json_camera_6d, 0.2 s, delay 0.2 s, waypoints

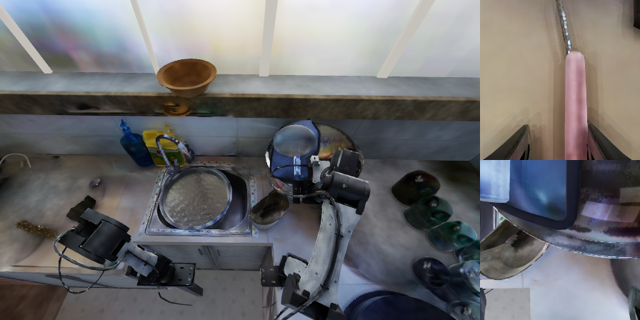R 227 107 645, -1 18 98, 100 3 1, 98. L -628 349 830, -75 29 59, 18 -77 61, 39. Camera 887, 0 -62 -79
{"right": {"position": [0.227, 0.107, 0.645], "rotation": [0.030, -0.984, 0.178, 0.999, 0.032, 0.008], "gripper": 0.098}, "left": {"position": [-0.628, 0.349, 0.830], "rotation": [-0.634, -0.563, -0.531, 0.177, -0.773, 0.609], "gripper": 0.039}}

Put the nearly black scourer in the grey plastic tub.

{"right": {"position": [0.227, 0.107, 0.645], "rotation": [0.030, -0.984, 0.178, 0.999, 0.032, 0.007], "gripper": 0.098}, "left": {"position": [-0.629, 0.348, 0.830], "rotation": [-0.632, -0.565, -0.530, 0.179, -0.772, 0.610], "gripper": 0.040}}
